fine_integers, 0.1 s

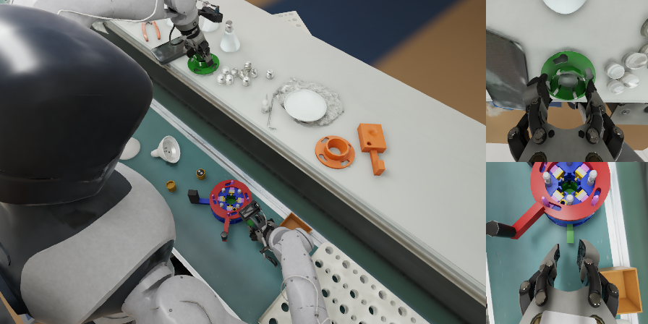R 339 -136 76, 10 67 -73, 99 -14 0, 34. L 561 309 428, 24 0 -97, 1 -100 0, 66. Camera 64 -334 1065, 38 35 -85, 68 -74 0
33897,-13566,7581,-19260,-16709,-7571,3358,56144,30907,42759,31163,175,3789,6605

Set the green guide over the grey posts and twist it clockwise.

32787,-14083,11139,-18689,-15824,-8648,3392,55928,30810,45182,31119,38,4054,2563
